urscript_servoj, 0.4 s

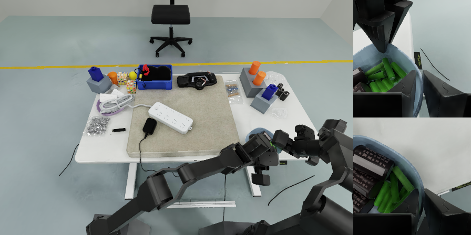R joints -38 101 76 -49 -22 -12, 340 -428 93, 43 15 -89, -31 -90 -30, 3. L joints -62 140 113 -3 12 32, 284 -359 94, 21 -84 -50, -93 -1 -37, 5. Camera 9 11 733, 58 1 -81, 5 -100 2
servoj([-0.6616, 1.7611, 1.3234, -0.8590, -0.3917, -0.2130]) # right
rq_move(245) # right
servoj([-1.0817, 2.4390, 1.9675, -0.0592, 0.2165, 0.5596]) # left
rq_move(239) # left

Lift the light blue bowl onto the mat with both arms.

servoj([-0.4853, 1.8011, 1.4826, -0.9476, -0.3651, -0.1473]) # right
rq_move(255) # right
servoj([-1.0116, 2.3148, 1.8510, -0.0640, 0.1844, 0.5343]) # left
rq_move(255) # left
